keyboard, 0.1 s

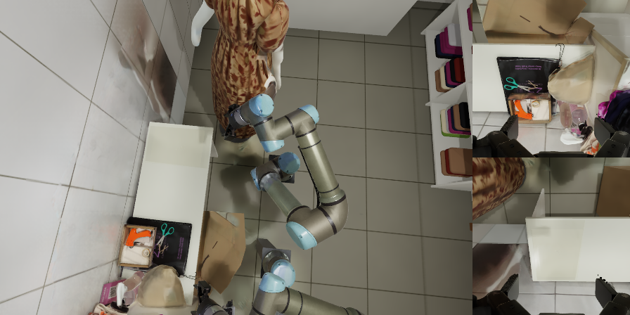R -52 1024 356, -46 89 7, -12 1 -99, 88. L -159 1016 -336, -50 87 4, -9 -1 -100, 88. Camera 1454, 0 98 20, 100 0 0

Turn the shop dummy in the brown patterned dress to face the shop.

R> d20 f1 w16 e1 l1
